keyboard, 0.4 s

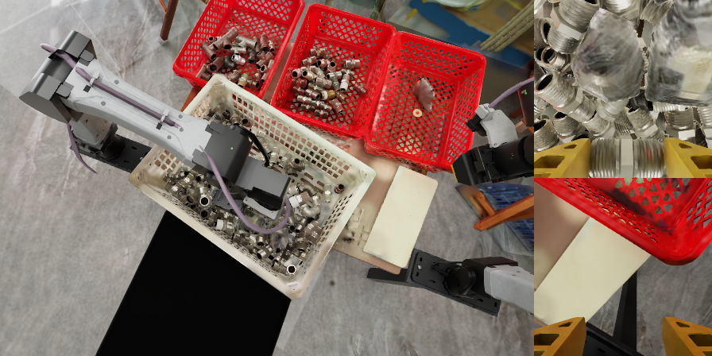R 410 586 184, -10 99 10, 97 8 23, 44. L -50 671 148, 3 100 -2, -41 0 -91, 41. Camera 769, 1 96 27, 100 -1 0

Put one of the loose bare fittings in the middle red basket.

L> a1 r11 x41
